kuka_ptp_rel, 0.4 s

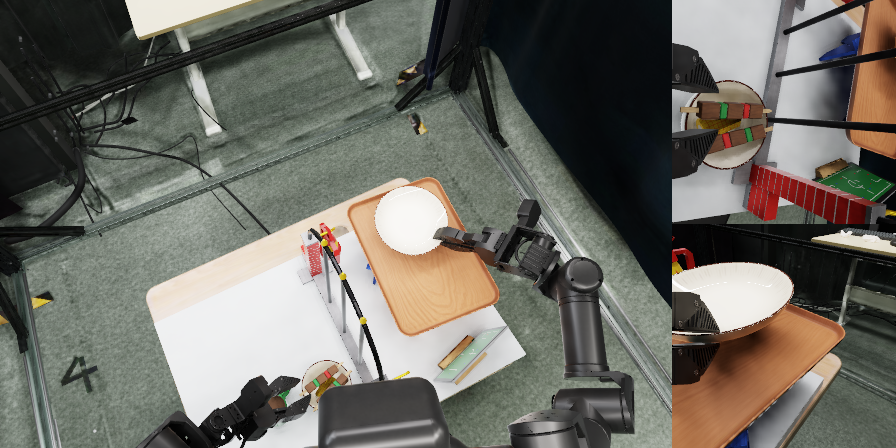R joints -15 -35 -6 -78 -120 60 -33, 537 -249 156, 53 63 -57, -30 -49 -82, 10. L joints 53 57 6 -146 20 31 -19, 220 124 114, 36 -61 -70, -86 -51 0, 35. Camera 17 39 1359, 44 -3 -90, -11 -99 -2

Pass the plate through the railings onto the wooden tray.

R: PTP_REL {A1 -1.19, A2 0.90, A3 0.94, A4 1.95, A5 -3.80, A6 -2.06, A7 -5.83}
R: GRIP(0.0)
L: GRIP(35.6)
